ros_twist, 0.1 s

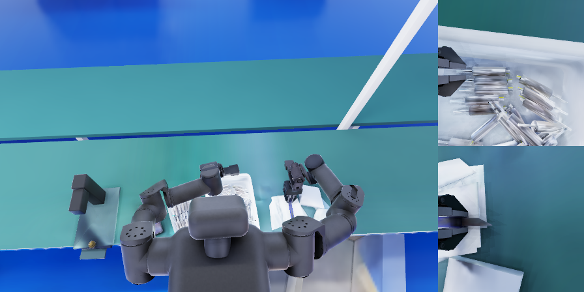R 321 -368 23, -26 0 -97, 0 -100 0, 16. L 403 7 37, 2 -7 -100, -99 -17 -1, 9. Camera -119 -12 1290, 52 0 -85, -4 -100 -2

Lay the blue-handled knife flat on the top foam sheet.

right_twist: {linear: {x: 0.001, y: 0.003, z: 0.006}, angular: {x: 0.03, y: 0.00, z: 0.00}}
right_gripper: {position: 0.032}
left_twist: {linear: {x: 0.011, y: 0.005, z: -0.051}, angular: {x: 0.00, y: 0.00, z: 0.00}}
left_gripper: {position: 0.009}
